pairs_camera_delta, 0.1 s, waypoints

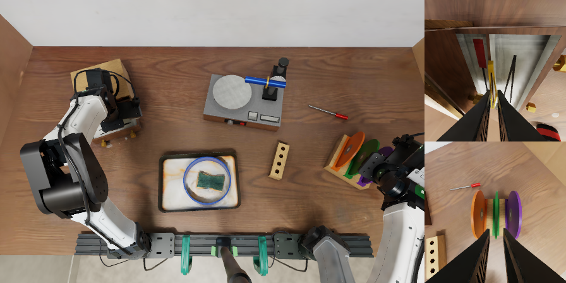R 453 60 638, 34 -21 92, 83 52 -19, 23. L -349 -77 797, -31 10 94, 30 95 -1, 12. Camera 786, 0 -34 -94

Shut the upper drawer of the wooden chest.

R: position x=+0 y=+0 z=+0 rotation rx=+0.0 ry=-0.2 rz=+0.0 grip=+2 | L: position x=-10 y=-19 z=-4 rotation rx=+2.2 ry=+0.2 rz=-0.7 grip=-1
